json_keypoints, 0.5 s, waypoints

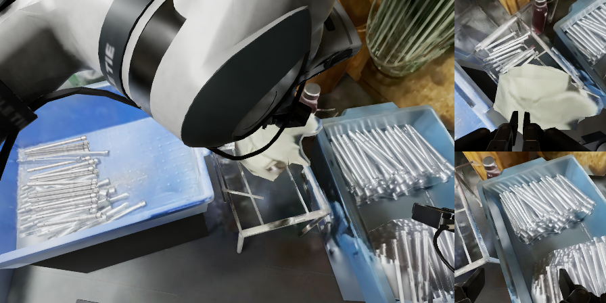R 344 -367 214, 47 2 -88, -4 -100 -4, 89. L 415 -19 337, 20 -5 -98, -30 -95 -1, 11. Camera 151 1 745, 44 6 -90, 15 -99 0
{"right": {"points": [287.6, -368.8, 320.1, 346.5, -312.6, 216.5, 341.9, -421.0, 212.1]}, "left": {"points": [390.7, -12.7, 454.5, 410.2, -34.0, 336.9, 419.6, -4.0, 337.3]}}

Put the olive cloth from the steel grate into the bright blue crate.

{"right": {"points": [352.9, -298.3, 322.3, 407.0, -273.6, 214.4, 390.2, -326.5, 208.3]}, "left": {"points": [355.0, 141.1, 467.4, 373.3, 129.5, 348.9, 384.9, 145.8, 350.8]}}
